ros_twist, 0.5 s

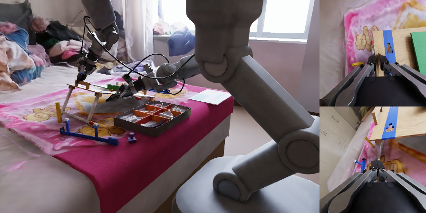R 418 241 108, 70 56 -44, 26 -77 -58, 0. L 624 246 165, 50 25 -83, 0 -96 -29, 9. Camera -461 948 466, 59 -73 -33, -78 -63 0

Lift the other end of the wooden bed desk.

right_twist: {linear: {x: 0.000, y: 0.000, z: 0.000}, angular: {x: 0.00, y: 0.00, z: 0.00}}
right_gripper: {position: 0.000}
left_twist: {linear: {x: 0.001, y: -0.002, z: 0.000}, angular: {x: 0.00, y: 0.00, z: 0.00}}
left_gripper: {position: 0.000}
